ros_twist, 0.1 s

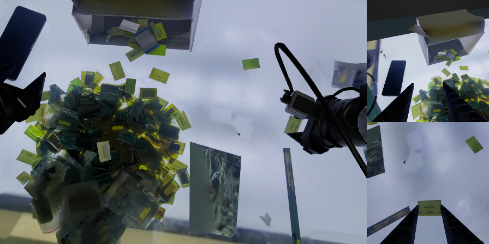R 435 -213 41, 16 46 -87, 95 -32 0, 42. L 448 312 223, 80 -23 -55, -26 -96 2, 54. Camera 186 7 1004, 24 2 -97, 9 -100 0

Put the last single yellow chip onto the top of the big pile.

right_twist: {linear: {x: -0.030, y: 0.141, z: 0.018}, angular: {x: 0.02, y: -0.01, z: 0.09}}
right_gripper: {position: 0.030}
left_twist: {linear: {x: 0.000, y: 0.000, z: 0.000}, angular: {x: 0.00, y: 0.00, z: 0.00}}
left_gripper: {position: 0.055}
